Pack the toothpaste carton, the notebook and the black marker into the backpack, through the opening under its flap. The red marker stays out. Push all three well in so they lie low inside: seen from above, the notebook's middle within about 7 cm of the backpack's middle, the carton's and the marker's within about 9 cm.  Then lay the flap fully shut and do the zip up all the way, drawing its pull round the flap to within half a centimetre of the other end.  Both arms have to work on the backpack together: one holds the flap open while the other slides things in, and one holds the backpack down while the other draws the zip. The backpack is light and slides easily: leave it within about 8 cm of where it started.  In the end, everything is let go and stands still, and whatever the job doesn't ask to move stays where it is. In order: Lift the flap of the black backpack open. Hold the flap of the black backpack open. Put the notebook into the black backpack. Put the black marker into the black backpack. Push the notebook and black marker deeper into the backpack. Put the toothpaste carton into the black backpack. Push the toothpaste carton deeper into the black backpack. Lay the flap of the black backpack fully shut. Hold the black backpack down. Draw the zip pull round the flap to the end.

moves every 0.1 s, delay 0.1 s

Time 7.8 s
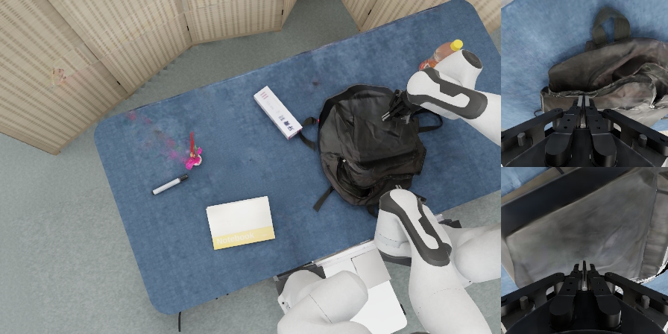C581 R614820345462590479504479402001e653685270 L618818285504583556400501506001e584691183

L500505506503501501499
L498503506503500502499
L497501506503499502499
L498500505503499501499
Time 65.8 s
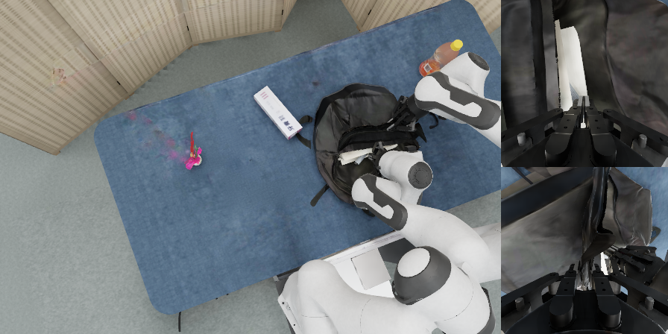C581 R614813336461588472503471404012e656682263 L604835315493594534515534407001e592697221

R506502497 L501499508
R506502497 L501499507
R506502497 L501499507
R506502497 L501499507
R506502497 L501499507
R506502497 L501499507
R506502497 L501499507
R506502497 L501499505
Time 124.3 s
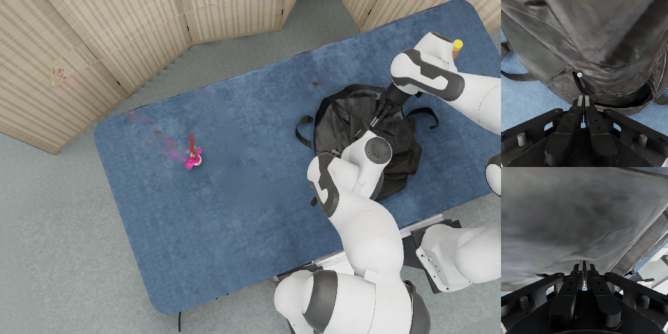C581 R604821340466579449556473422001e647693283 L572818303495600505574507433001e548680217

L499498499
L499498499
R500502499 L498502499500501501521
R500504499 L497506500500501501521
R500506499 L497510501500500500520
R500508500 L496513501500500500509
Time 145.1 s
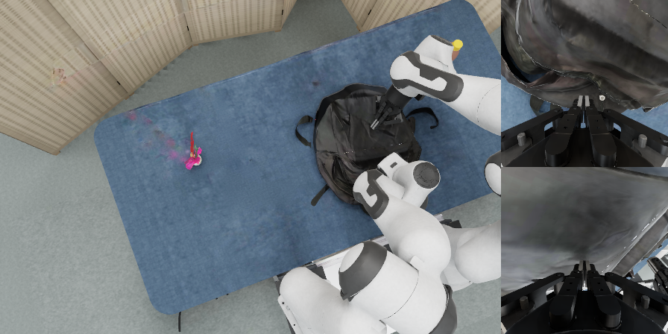C581 R605823339466579448556473422001e646694284 L614830288505600503579495561001e564684224

R497555505 L491510500
R497555505 L492510500
R497555505 L492509501
R497555505 L493508501
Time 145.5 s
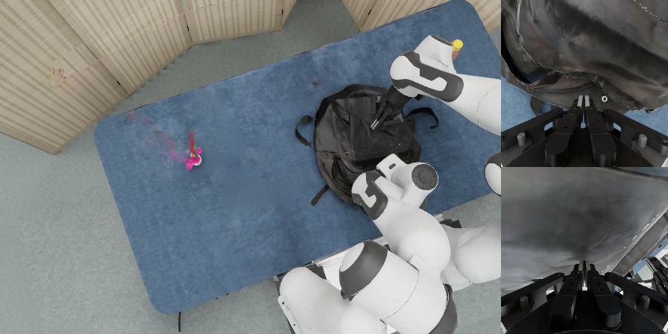C581 R605823339466579448556473422001e646694284 L613831288505600503579494561001e565684224

R497555505 L493507504
R497555505 L494506507
R497555505 L494506507
R497555505 L494506510
R497555505 L494506513
R497555505 L494506514
R497555505 L494506513
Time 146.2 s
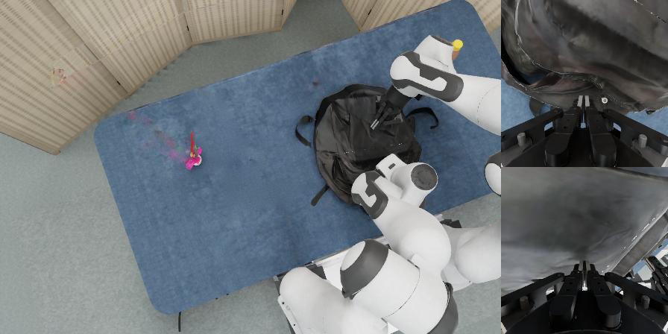C581 R605823339466579448556473422001e646694284 L613832289505600504579494561001e565685224

R497555505 L494506511
R497555505 L494506509
R497555505 L494505508
R497555505 L494505507
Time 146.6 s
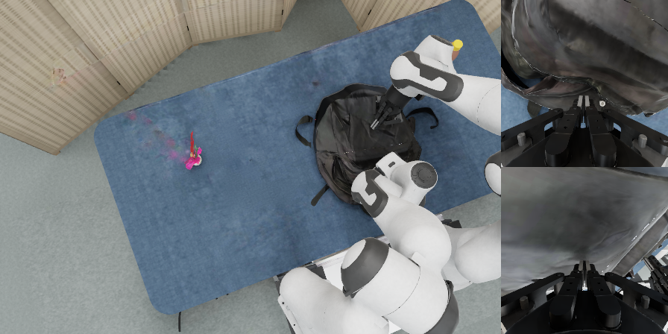C581 R605823339466579448556473422001e646694284 L613832290504600504580494560001e566685225

R497555505 L496503505
R497555505 L499502502
R497555505 L500501502
R497555505 L500501502
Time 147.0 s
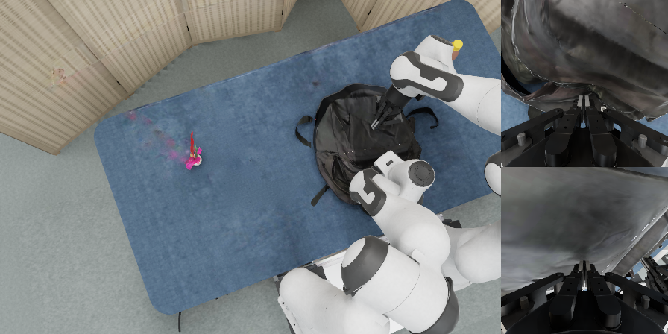C581 R605823339466579448556473422001e646694284 L612833291504600504580494560001e566685226

R497555505 L500501502
R497555505 L500501502
R497555505 L500501502
R497555505 L500501502
R497555505 L500501502
R497555505 L500500502
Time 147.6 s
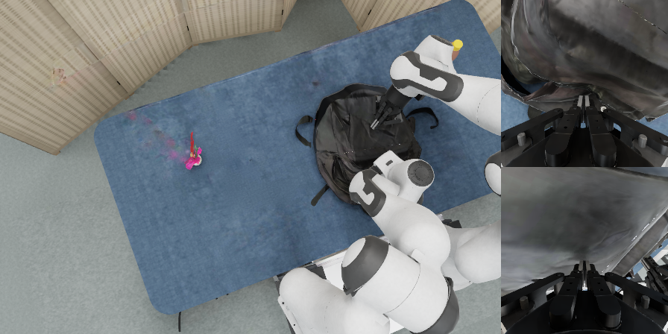C581 R605823339466579448556473422001e646694284 L612833291505600504580494560001e566685226

R497555505
R497555505
R497555505
R497555505 L502500502
R497555505 L505501502
R497555505 L507501502
R497555505 L509501502
R497555505 L511501502
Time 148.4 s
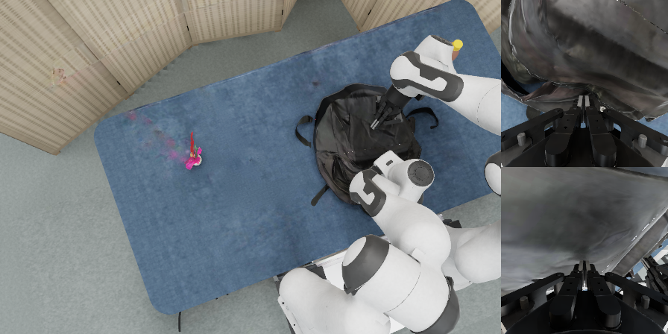C581 R605823339466579449556473422001e646694284 L612833291505600504580494560001e567686227

R497555505 L511500502
R497555505 L512500501500502499499
R497555505 L513499500500504500499
R497555505 L512499500500504500499
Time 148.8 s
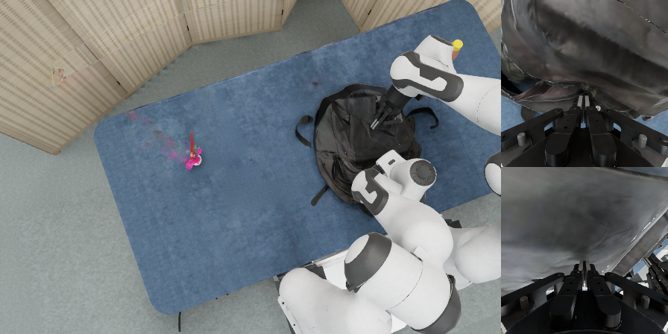C581 R605823339466579449556473422001e646694284 L615834292505600504581493558001e568686227

R497555505 L513499499500506500499
R497555505 L515499499500508500499
R497555505 L515498500500508500499
R497555505 L516498500499507500499
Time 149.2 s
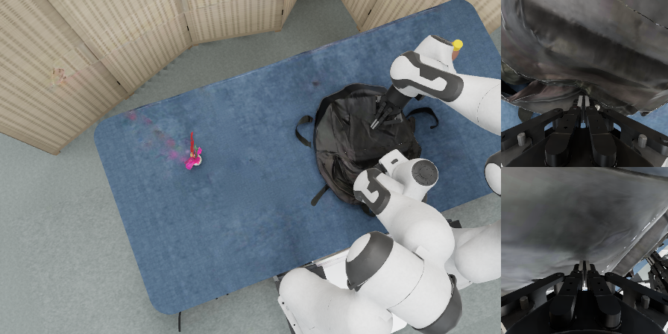C581 R605823339466579449556473422001e646694284 L617834292506600504584493553001e568687228

R497555505 L515498500499507500499
R497555505 L515498500499506500499
R497555505 L516498500499505500499
R497555505 L516497501499504500499
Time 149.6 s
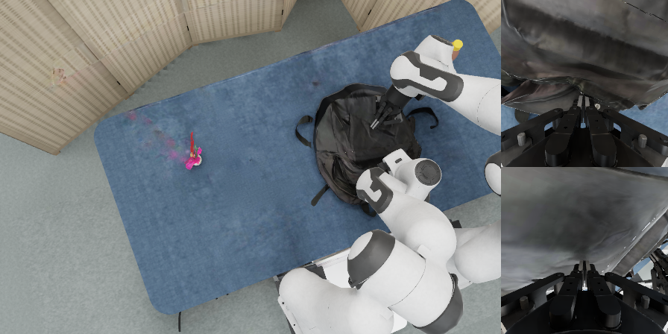C581 R605823339466579449556473422001e646694284 L619834292506600504587493548001e569687229

R497555505 L516497501499504500499
R497555504 L516497501500503500499
R497555504 L517497502500503500499
R497555504 L516496502
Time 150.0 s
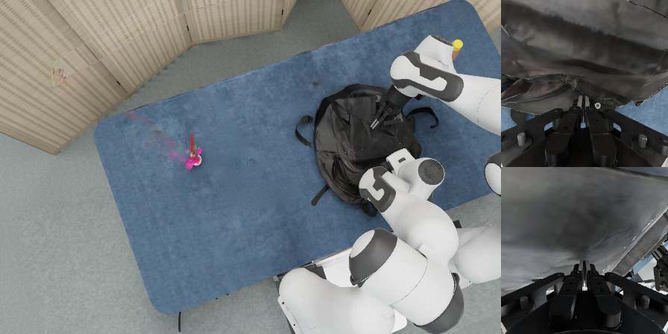C581 R605823339466579449556473422001e646694284 L621835292506600503588493546001e570688229

R497555504 L517496503
R497555504 L500500500500500500499
R497555504 L500500500
R497555504
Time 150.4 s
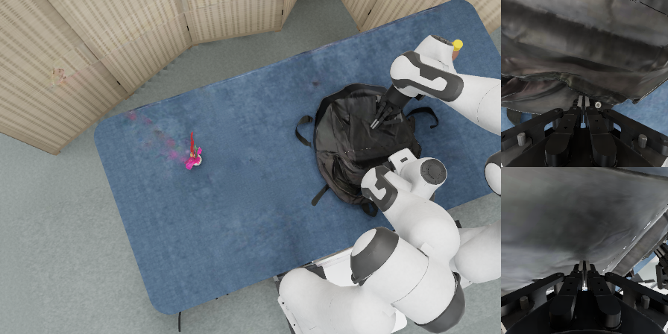C581 R605823339466579449556473422001e646694284 L622835292506600503589493545001e571688229

R497555504
R497555504 L501498499
R497555504 L503496498500501500499
R497555504 L504495498
R497555504 L506494498500502500499
R497555504 L509494499
R497555504 L509494499
R497555504 L512494500500503500499
R497555504 L515494501
R497555504 L516494501
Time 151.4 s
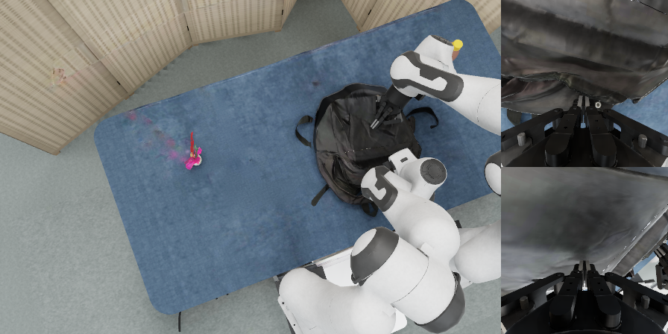C581 R605823339466579449556473422001e646694284 L622835292506600503589493544001e571688230

R497555504 L518494502
R497555504 L518494503
R497555504 L516494503
R497555504 L516495503500502501499
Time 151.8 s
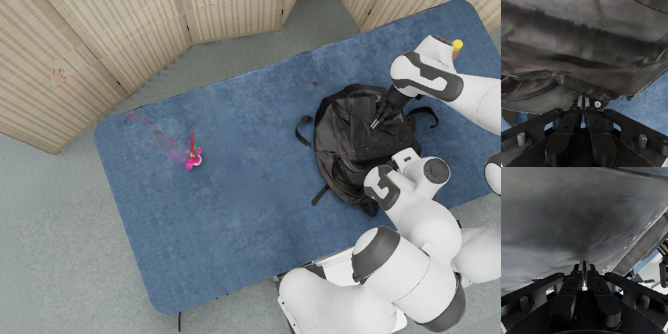C581 R605823339466579449556473422001e646694284 L625834292507600503590492543001e572689230

R497555504 L516495503
R497555504 L515495503
R497555504 L515495503
R497555504 L515495503
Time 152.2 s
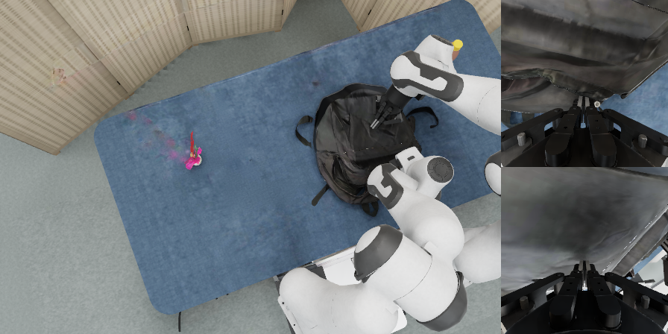C581 R605823339466579449556473422001e646694284 L628834293507600503590492542001e573689230

R497555504 L514495503
R497555504 L512495503
R497555504 L510495503
R497555504 L510495503
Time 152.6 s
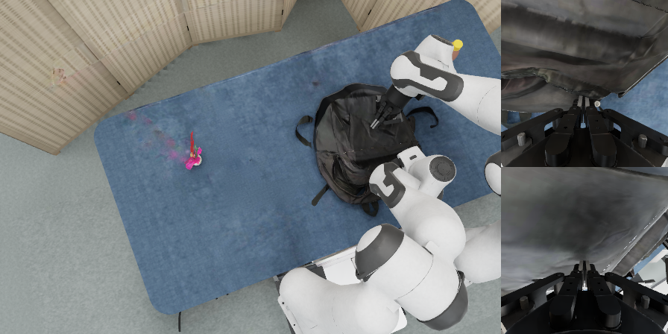C581 R605823339466579449556473422001e647694284 L629835293507600503591493542001e573689230

R497555504 L510495503
R497555504 L510495503
R497555504 L510495503
R497555504 L510495503
R497555504 L510495503
R497555504 L503494501
R497555504 L496493499
R497555504 L496484498
R497555504 L495476498
R497555504 L495468498
R497555504 L495460498
R497555504 L500460497501492500521
R497555504 L505464496502484500521
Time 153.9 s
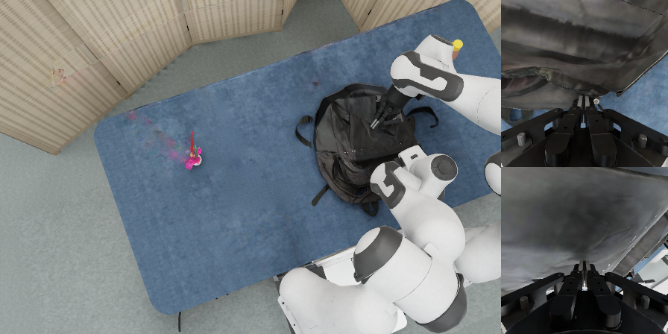C581 R605823339466579449556473422001e647694284 L629831293507600502590493543002e572688229

R497555503 L511471495503475499520
R497555503 L516479491503470500508
R497555503 L522485486503467500500
R497555503 L521489485503466500500
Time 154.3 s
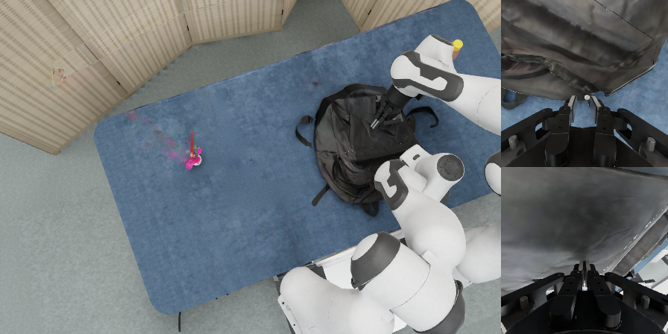C581 R605823339466579449556473422001e647694284 L633826294508599506574490567022e571687226

R496555503 L519492487503466500500
R496555503 L517494490503465500500
R496555503 L510495494503476500500
R496555503 L505497496503486501500
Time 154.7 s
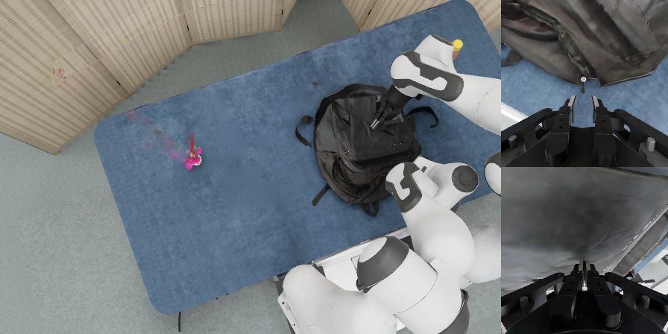C581 R605823339466579449556473422001e647694284 L640825291508599510547487588022e573687224

R496555503 L500498498502494502500
R496555503 L497499499502497503500
R496555503 L497498498501499503500
R496555503 L498498497
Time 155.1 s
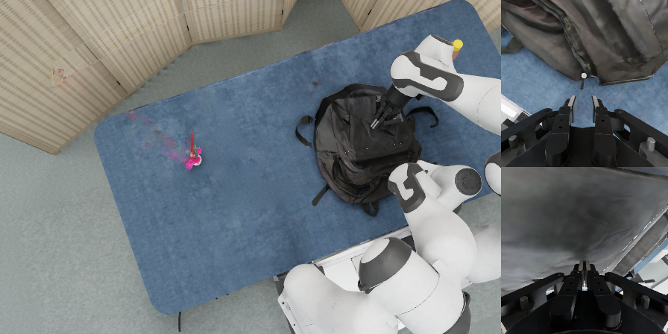C581 R605823339466579449556473422001e647694284 L640825291508599511542486590022e573687224

R496555503 L499498497
R496555503 L499498496
R496555503 L499498496
R496555503 L499498496
R496555503 L499498496
R496555503 L499498496
R496555503 L499498496
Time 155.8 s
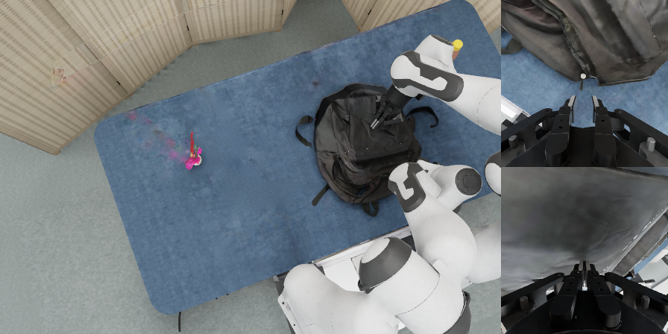C581 R605823339466579449556473422001e647694284 L640825291507599512543486589022e573687224

R496555503 L498498496
R496555503 L498498497
R497555503 L498498499
R496555503 L498498500
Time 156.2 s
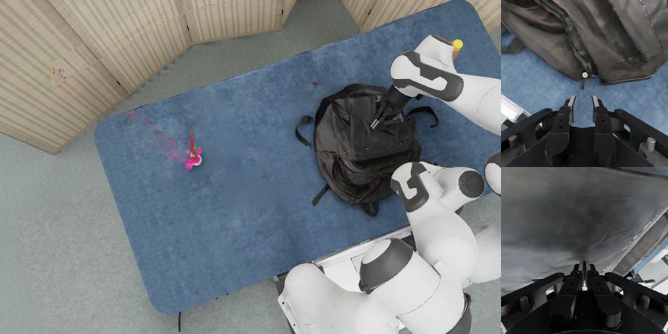C581 R605823339466579449556473422001e647694284 L640825290506599512543486589022e574687223

R496555503 L498498500
R496555503 L498498499
R497555503 L498498499
R497555503 L498498499
R496555503 L498498499
R496555503 L498498499
R497555503 L499498499
R496555503 L499498499
R496555503 L499497499
R497555503 L499502500500501499500
R496555503 L499506500500502499500
R496555503 L500511500500503499500
R496555503 L500515500500504499500
R496555503 L500518501500505499500
R496555503 L501520502501505499500e518509503
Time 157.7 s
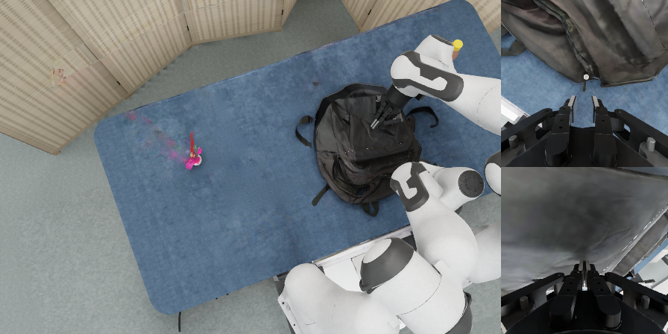C581 R605823339466579449556473422001e647694284 L639826290504599512544487589022e575688224

R496555503 L501519503501504498500e518509502
R496555503 L501517503500502498500
R496555503 L502515502
R497555503 L502513503
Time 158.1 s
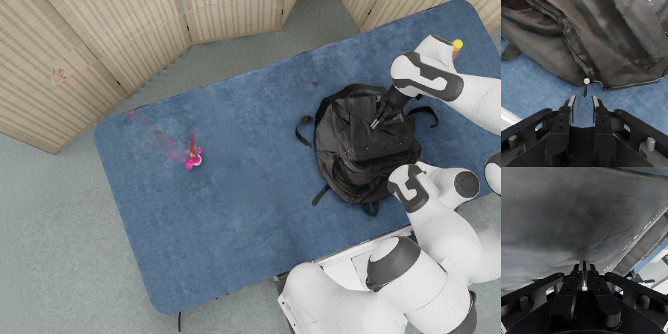C581 R605823339466579449556473422001e647694284 L639831290504599512547488588022e578689224

R496555503 L502511505
R496555503 L501510505500501497500
R497555503 L500508506500501497495e511505500
R497555503 L498507507500501497495e509505499
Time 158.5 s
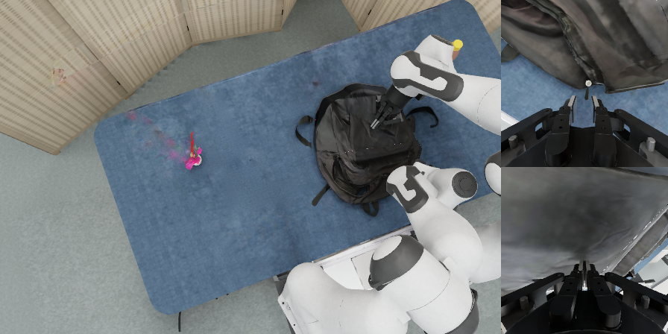C581 R605823339466579449556473422001e647694284 L638832291504599512547488588022e579690224

R496555503 L499506506
R497555503 L500505505
R497555503 L500505505
R497555503 L500505505
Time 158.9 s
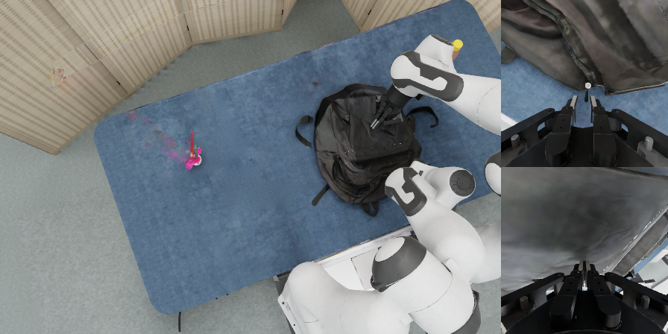C581 R605823339466579449556473422001e647694284 L638833291505599511547488587017e580690224

R497555503 L500505505
R497555503 L500505505
R497555503 L500505504
R497555503 L499505503
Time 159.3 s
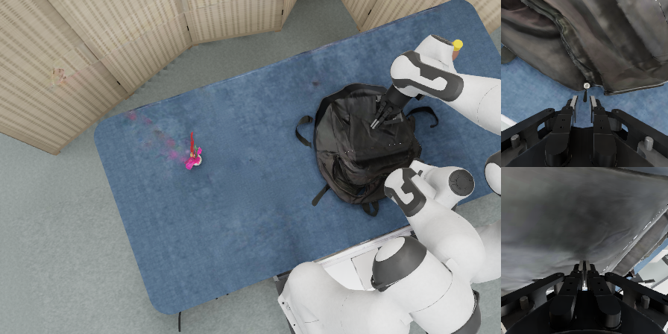C581 R605823339466579449556473422001e647694284 L638833292506599512547487587017e581691224

R497555503 L499505502
R497555503 L499504501
R497555503 L499503501
R497555503 L498502501
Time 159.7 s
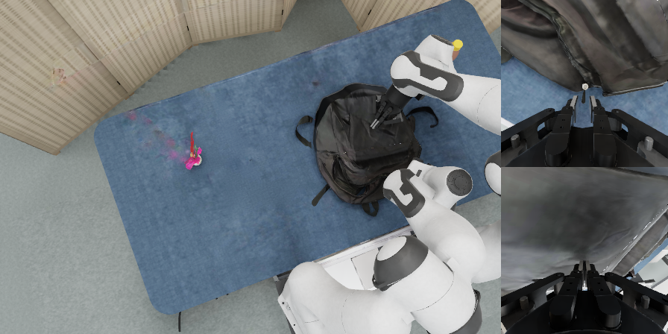C581 R605823339466579449556473422001e647694284 L638833292506599512547486587017e581691224

R497555503 L498502501
R497555503 L498502501
R497555503 L498502501
R497555503 L498502501
R497555503 L498502501
R497555503 L498502501
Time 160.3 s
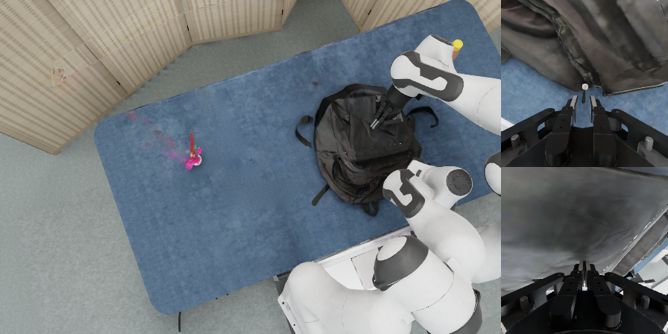C581 R605823339466579449556473422001e647694284 L638833292507599512547486587017e581691224

R497555503 L498501501
R497555503 L498501501
R497555503 L498501501500500501483
R497555503 L498501501500500501483
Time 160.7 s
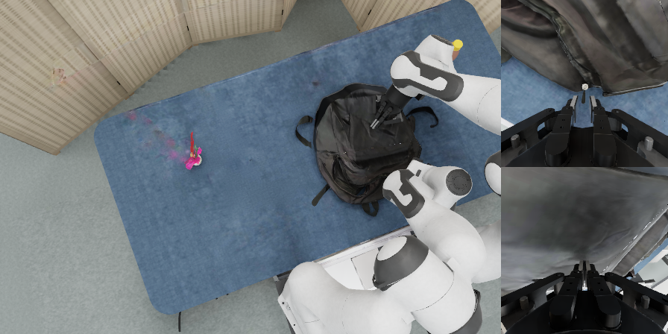C581 R605823339466579449556473422001e647694284 L638834292507599512547486587016e581691224

R497555503 L498501501500500501484
R497555503 L499501500500500500494
R497555503 L499501500500500500494
R497555503 L499501500500500500494
R497555503
R497555503
R497555503
R497555503
R497555503
R497555503
R497555503
R497555503
R497555503
R497555503
R497555503
R497555503
R497555503 L503500502500498498494
R497555503 L506499503500496497494
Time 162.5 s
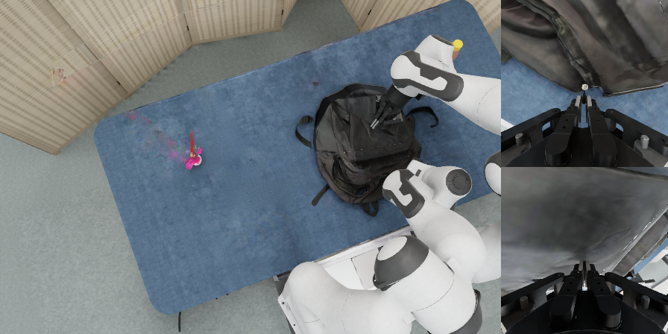C581 R605823339466579449556473422001e647694284 L638834292507599512547486587007e582691224

R497555503 L509498505500495495494
R497555503 L513498506500495494494
R497555503 L516497507500495492494
R497555503 L517496508500495492494
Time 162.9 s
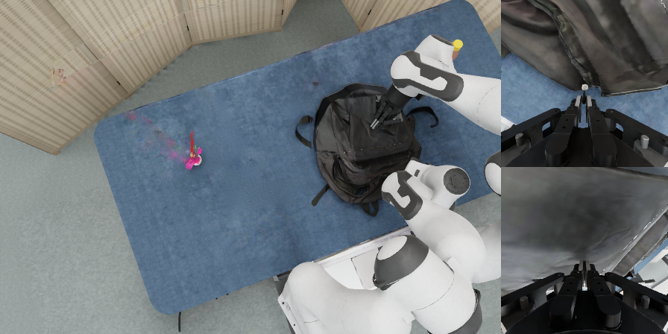C581 R605823339466579449556473422001e647694284 L639834293510599512541485590007e581691225

R497555503 L518496510499495491494
R497555503 L519496510498495491494
R497555503 L520496511498495490494
R497555503 L520496511497495490494
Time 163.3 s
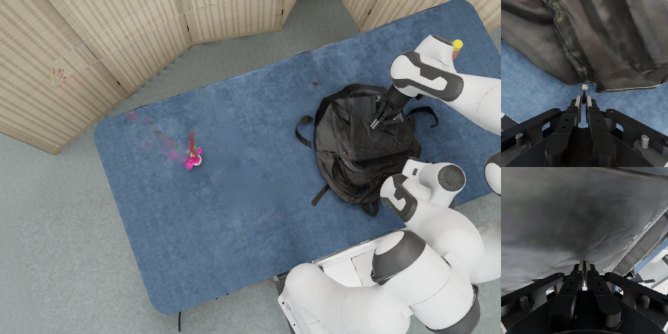C581 R605823339466579449556473422001e647694284 L642833295518598510535484592007e581692228

R497555503 L519496511498495490494
R497555503 L519496512498495490494
R497555503 L518497513498495491494
R497555503 L517497514499495492494
